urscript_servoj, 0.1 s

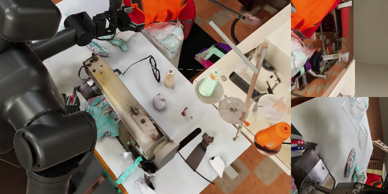R joints 35 -16 49 -101 17 5 -4, 106 117 51, 54 69 -48, 79 -62 0, 22. L joints 0 9 -4 -89 9 12 -5, 569 225 150, 95 -16 -26, -16 -99 3, 107. Camera 48 -454 1085, 27 33 -90, 78 -63 0
servoj([0.6148, -0.2803, 0.8511, -1.7658, 0.2973, 0.0813, -0.0686]) # right
rq_move(203) # right
servoj([-0.0048, 0.1635, -0.0765, -1.5489, 0.1586, 0.2098, -0.0834]) # left
rq_move(0) # left

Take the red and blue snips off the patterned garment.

servoj([0.5712, -0.2493, 0.8876, -1.7199, 0.3067, 0.0821, -0.0615]) # right
rq_move(220) # right
